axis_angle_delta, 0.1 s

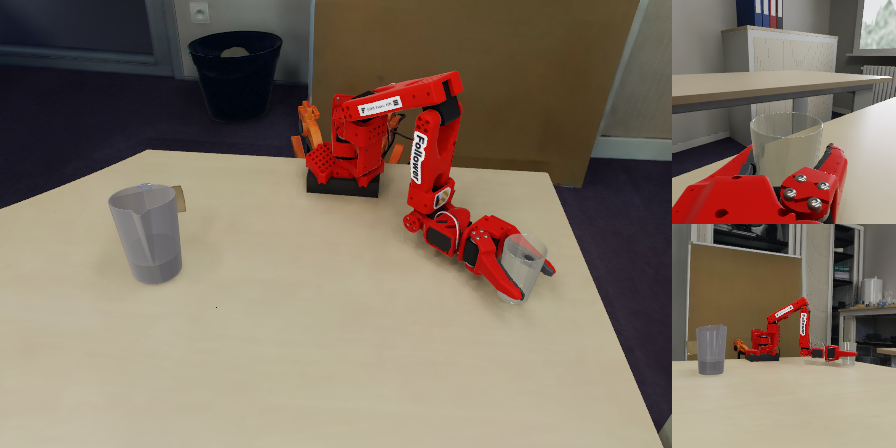R 199 225 39, 63 77 2, 77 -63 0, 48. Camera 686 35 483, -78 -5 -63, -9 100 3

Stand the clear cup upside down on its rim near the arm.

position: 0.0 -0.3 0.8; rotation: -0.77 0.63 -0.03 0.9; gripper: 2.2
